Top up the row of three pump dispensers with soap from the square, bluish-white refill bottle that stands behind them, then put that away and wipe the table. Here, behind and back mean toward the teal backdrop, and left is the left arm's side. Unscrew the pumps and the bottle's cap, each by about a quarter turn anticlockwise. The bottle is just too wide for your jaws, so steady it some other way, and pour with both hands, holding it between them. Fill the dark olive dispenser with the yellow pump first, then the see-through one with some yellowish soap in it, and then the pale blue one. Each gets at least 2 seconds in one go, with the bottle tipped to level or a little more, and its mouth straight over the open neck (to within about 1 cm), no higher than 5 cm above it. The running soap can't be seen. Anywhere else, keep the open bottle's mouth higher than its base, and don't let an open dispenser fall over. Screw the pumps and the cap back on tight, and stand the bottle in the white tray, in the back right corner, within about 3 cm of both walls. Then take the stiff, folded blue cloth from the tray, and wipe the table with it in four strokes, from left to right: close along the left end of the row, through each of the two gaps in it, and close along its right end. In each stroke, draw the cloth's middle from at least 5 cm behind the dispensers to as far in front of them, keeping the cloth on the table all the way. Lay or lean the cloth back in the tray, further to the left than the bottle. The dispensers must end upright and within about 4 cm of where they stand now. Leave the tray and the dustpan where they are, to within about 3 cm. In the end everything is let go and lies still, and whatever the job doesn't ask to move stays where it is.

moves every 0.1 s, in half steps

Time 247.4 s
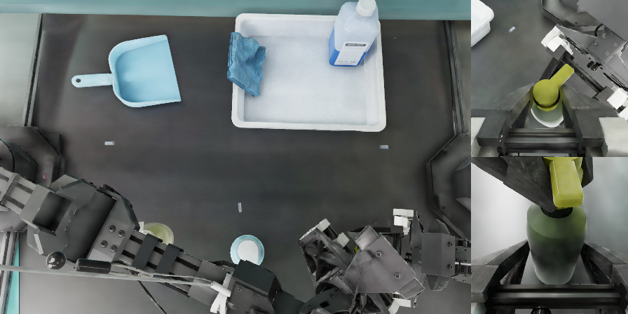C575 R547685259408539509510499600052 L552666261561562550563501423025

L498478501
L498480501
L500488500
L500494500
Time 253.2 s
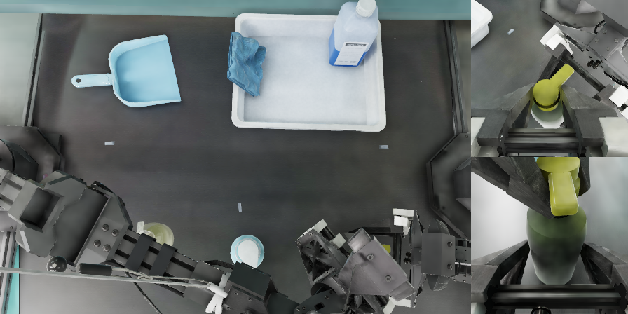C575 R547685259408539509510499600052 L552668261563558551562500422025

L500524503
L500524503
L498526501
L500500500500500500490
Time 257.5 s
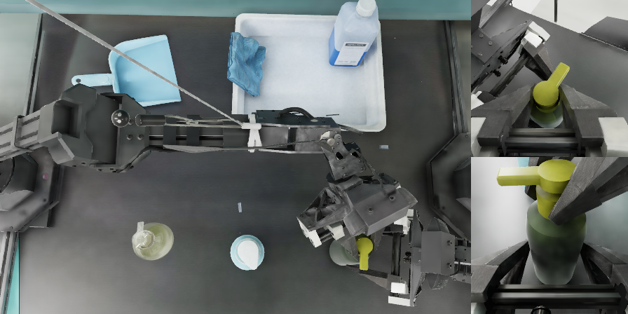C575 R546685260408539510511500599052 L550669255537558427411500455024

L502524499
L502522499
L502522499
L502520499
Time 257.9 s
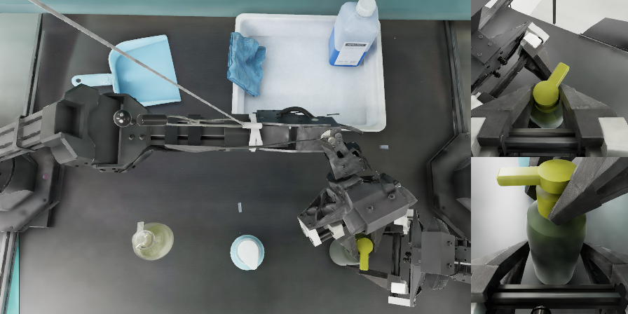C575 R547685260409539510510500599052 L550669255536557426410500456024

L502520499
L500522500
L500522500
R500500500500500500514 L500520500500500503524
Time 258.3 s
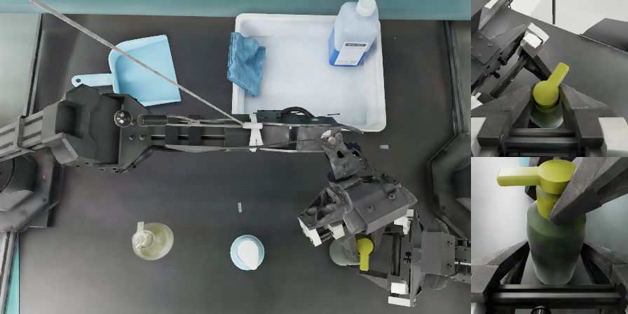C575 R547685259409539510510499599053 L550669255536557426410500456027

R500500500500500500513 L500522500501500504524
R500500500500500500510 L500516500499500506516
L500506500
hold
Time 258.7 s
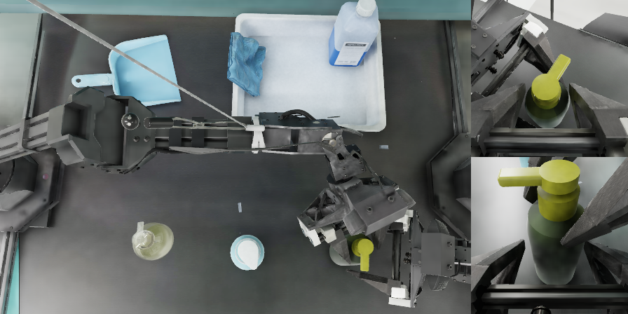C575 R546685259408539509509499600063 L550672255534558426410498457047

L500496500
L502496499
R523486497 L488480520
R548474492 L477462542
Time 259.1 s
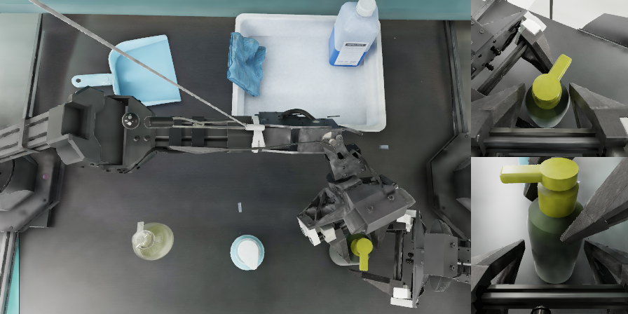C575 R549684259409539510510499599063 L549672256534558426410497457047

R549472491 L476456550
R544468497497494500500 L470452561509500495500
R538462500497490500500 L464448570518500490500
R536456499497490503500 L459446573522502489500
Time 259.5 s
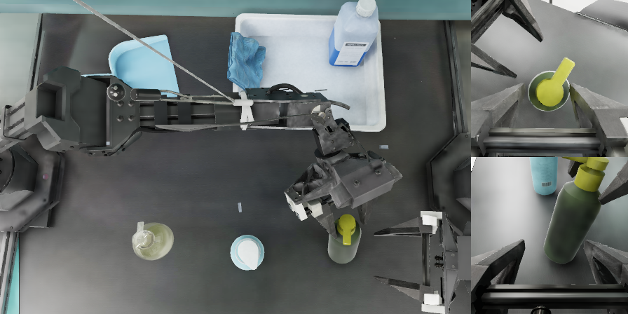C575 R556677256408539505505500600064 L544669266533563429410499457047

R528460500496490501500 L454452574522502489500
R523464502496488501500 L453462572524502491500
R515466503494486499500 L453466575525502490500
R510478502496490501500 L468470552518502490500
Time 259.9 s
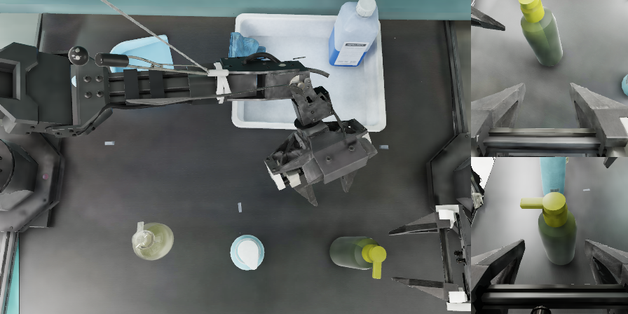C575 R560670256408538496497503600064 L537666279534571438409508459047

R504478502493490501495 L466474551516502492500
R503476500492488499495 L459478557518502490500
R501470502490486500500 L451474566521502488500
R498480504493490501500 L465476555515500490500
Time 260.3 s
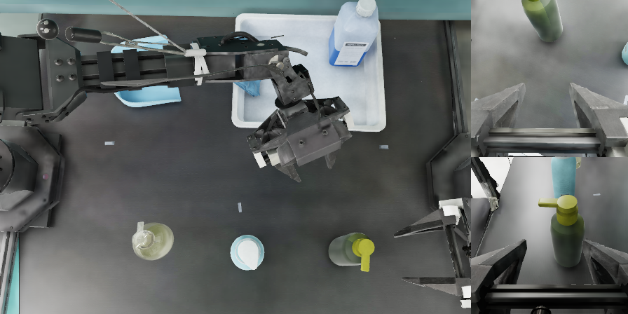C575 R561666255408538487489509599060 L531665288536575445409516462047

R489476506490490503500 L463480553516502492500
R483466501485488507500 L456486557519504492500
R479458499482488510500 L447486564522504489500
R484472500491492508500 L462486549515502493500
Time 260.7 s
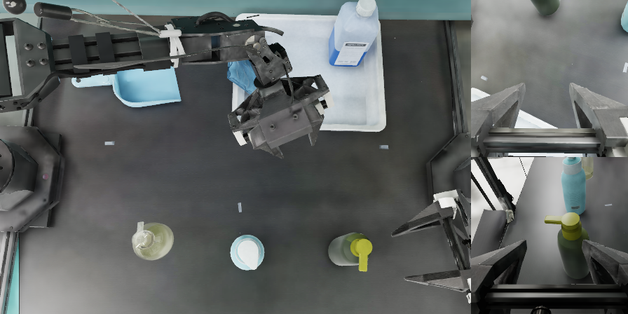C575 R558660255408533477482518597060 L524665298538579453409523466047

R481472502494492508494 L461490550515502493495
R476466499494490508494 L453494554519504492495
R470458504490492510500 L444494561522506492500
R477468501494494508500 L458492547515502493500
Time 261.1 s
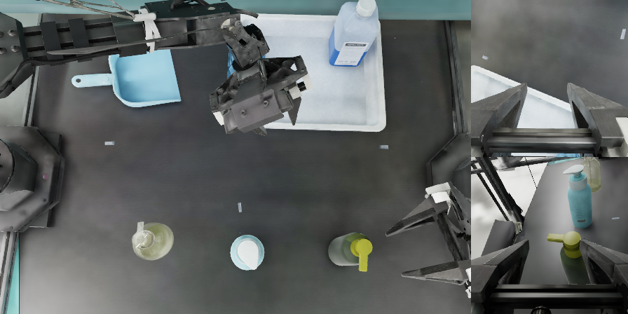C575 R554655256408527471477522595054 L517665308540583460409530471043

R475466497497494505500 L457496548516502495500
R472464497498494504500 L451502550519504495500
R464458503497494505500 L443504560522506492500
R473468502498496504500 L458500547515502493500
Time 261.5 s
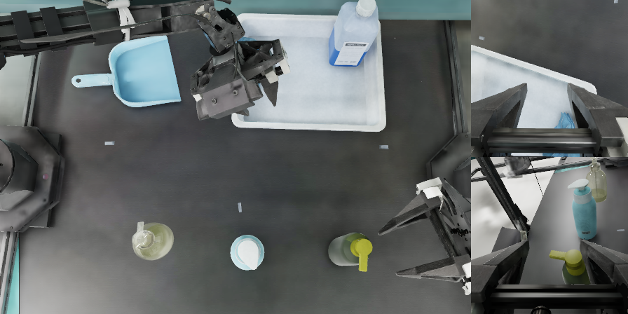C575 R550650256409525467473523593054 L509666317541585468409536477043

R471474506501498502494 L457504548516502495500
R467476507505496496494 L452510549519506495500
R459474516505498493500 L444514558523506494500
R467482514503500495500 L458508547516502495500
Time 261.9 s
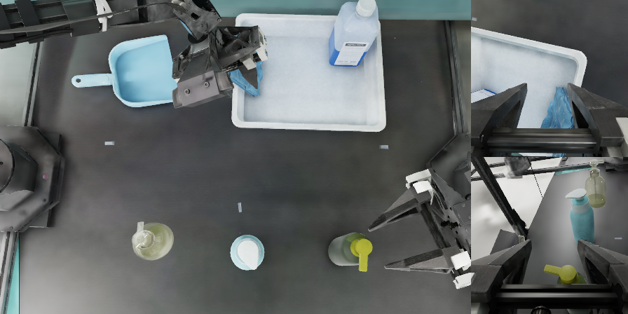C575 R546647258410527466471522593049 L502668326544587476410541485043

R465488521507500489500 L462512549516502495500
R462490529509500482500 L459520554519506495500
R453490544511504478500 L455522565523506494500
R464490532509504485500 L465516549516502495500
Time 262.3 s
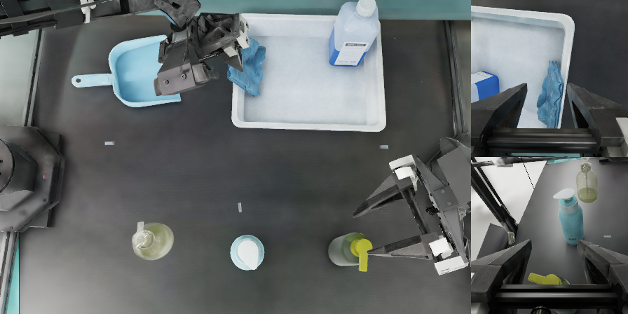C575 R540646263413537468474520594049 L496671336546587485411546493043

R470494530509506485495 L475518551518500493495
R470492532509506482495 L483522558519502492495
R465492546513508481500 L483528571521502491500
R475492536510506487500 L483524555515498496500
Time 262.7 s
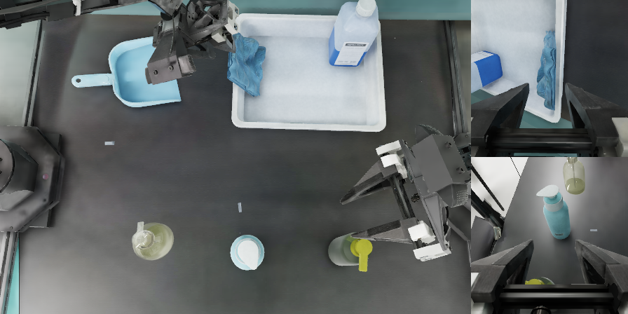C575 R536647268417548472478517596044 L494673347552585495415552501038

R469488544510510484500 L487524526
R463484556512512477500 L493522501
R455474571515518475500 L495522494
R456470567515518477500 L494520492
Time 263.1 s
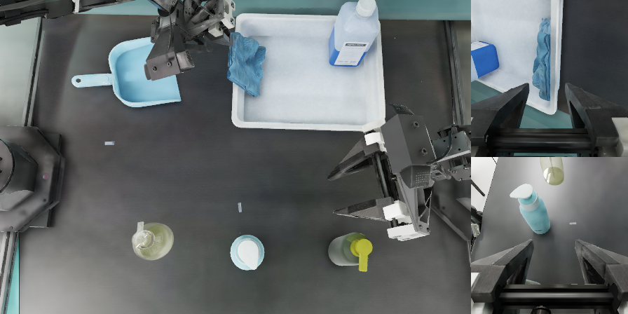C575 R531645277423561482487512598044 L493674349552585497415552500038

R463470553513514484500 L496514495
R468470539511510491494 L499510496
R470468532509510495494 L500504497
R475468526507510496500 L500502497
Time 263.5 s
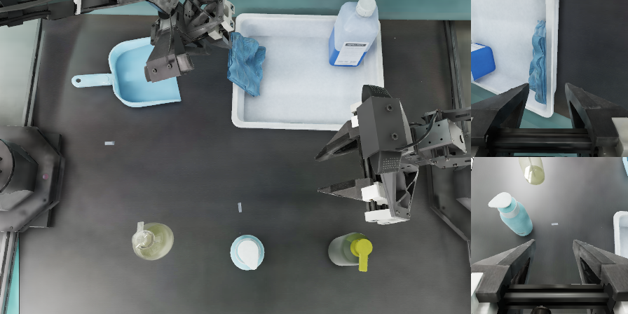C575 R527641283427567490492506600039 L493675349551586497414551500038

R476472522506508498500
R480474516503506497500
R481476515503506497500
R483478517503506500500
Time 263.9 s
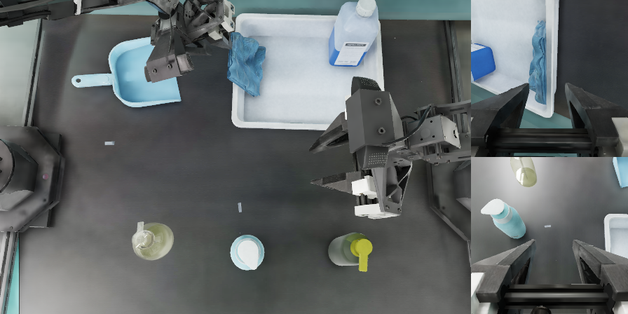C575 R524639285428570494495503600039 L493675349551586497414551500038

R483476514503506500500
R484478515503506500500
R486480511
R489484509
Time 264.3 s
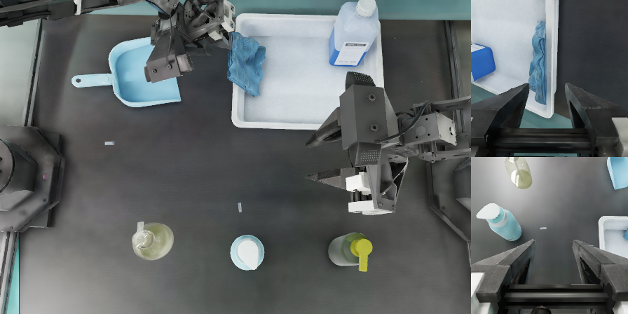C575 R523637286429570497496501600039 L493675349551586497414551500038

R492486506
R492486506
R492486506
R494488505
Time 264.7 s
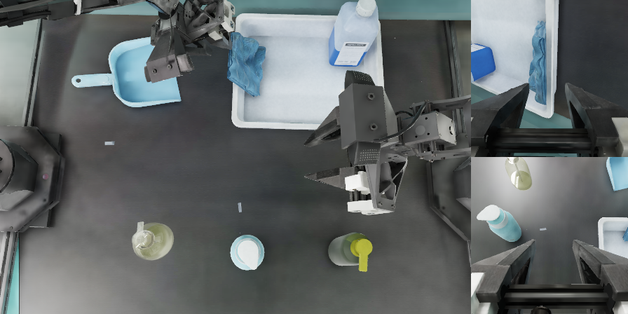C575 R522636286429570497496501600039 L493675349551586497414551500038

R495492507
R497496505
R498498504
hold
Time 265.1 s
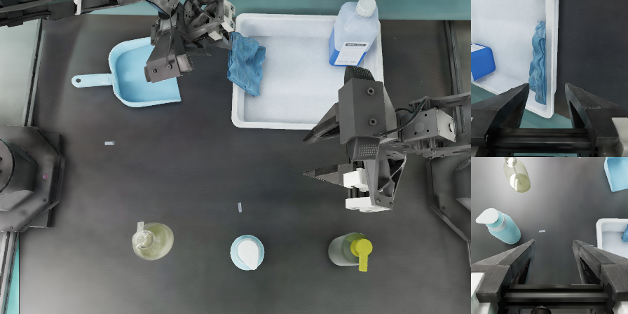C575 R522636287428570497497501600039 L493675349551586497414551500038

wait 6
L516514500501502494500
L527526501500502490500
L528524503498502491500
L523522499498500494500
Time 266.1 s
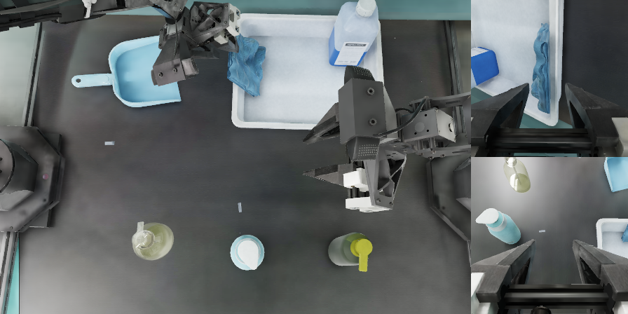C575 R522636287428570497497501600039 L496679349554584495416554502038

L518520500
L520516502
L517512502
L515510503
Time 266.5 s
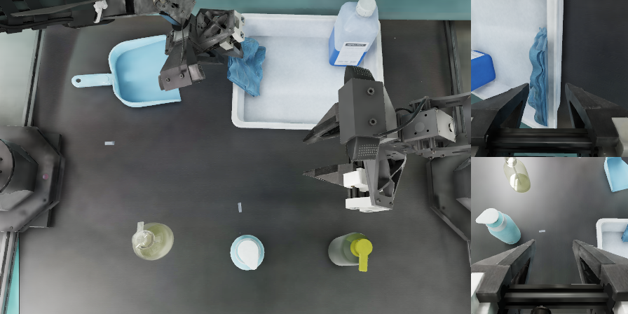C575 R522636287428570497497501600039 L498683348554584495416555501038

L514506504
L514506504
L515504503
L514502504
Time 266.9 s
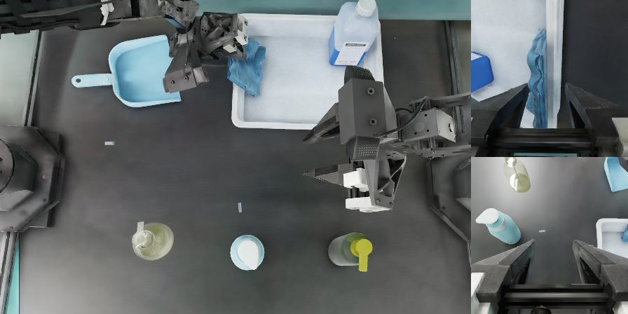C575 R522636287428570497497501600039 L500686348554584495416555501038

L510496502
L507496502
L507492505500500497462
L507492505502500499462
